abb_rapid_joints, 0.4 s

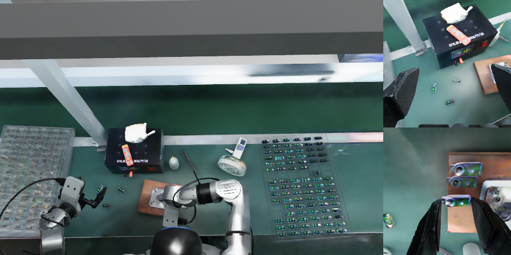R joints -92 -21 90 -8 -2 15 73, 205 31 41, -1 -2 -100, 19 98 -2, 32. L joints 22 82 78 -23 -69 81 -40, 235 281 237, 75 -30 -58, -38 -93 -1, 82. Camera 37 -34 1119, 40 1 -92, -1 -100 -1
T_ROB_R: MoveAbsJ [-91.6,-20.9,89.9,-7.9,-2.4,14.8,72.6], vmax, fine, tool0;
T_ROB_R: g_MoveTo 32.1;
T_ROB_L: MoveAbsJ [22.3,81.5,78.2,-22.9,-68.6,80.8,-39.9], vmax, fine, tool0;
T_ROB_L: g_MoveTo 82.2;

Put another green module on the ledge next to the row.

T_ROB_R: MoveAbsJ [-92.3,-20.9,89.3,-7.9,-1.9,15.0,72.2], vmax, fine, tool0;
T_ROB_R: g_MoveTo 26.7;
